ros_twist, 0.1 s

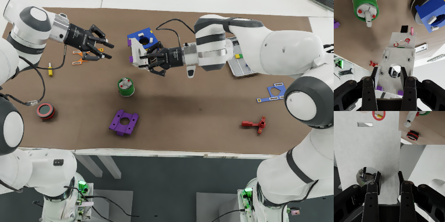R 434 110 209, -6 98 -20, -89 -14 -43, 30. L 454 231 243, 4 -79 -61, 96 -13 24, 42. Camera -181 9 1031, 44 0 -90, 3 -100 2

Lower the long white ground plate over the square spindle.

right_twist: {linear: {x: 0.021, y: -0.047, z: 0.008}, angular: {x: 0.24, y: 0.29, z: -0.02}}
right_gripper: {position: 0.000}
left_twist: {linear: {x: 0.032, y: -0.085, z: -0.010}, angular: {x: -0.29, y: 0.12, z: 0.07}}
left_gripper: {position: 0.041}
